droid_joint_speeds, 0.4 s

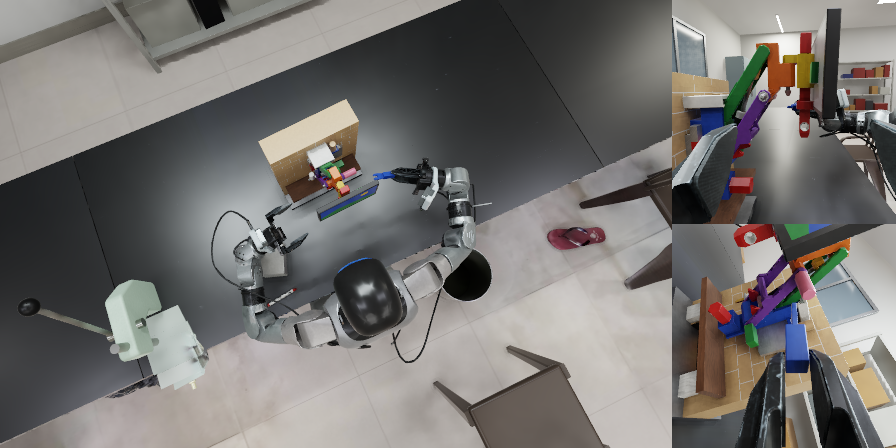R joints -20 -55 -8 28 39 -72 70, 275 -206 218, 47 88 8, 23 -21 95, 13. L joints -26 49 -9 -5 -72 1 -65, 265 75 228, 8 -90 42, -100 -10 -2, 82. Camera 17 69 1189, 20 -8 -98, -41 -91 -1

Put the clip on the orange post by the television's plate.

[-0.77, 0.02, 0.37, 0.11, 0.17, -0.13, 0.40, 1.00, 0.00, 0.00, 0.00, 0.01, 0.00, 0.00, 0.00, 0.00]
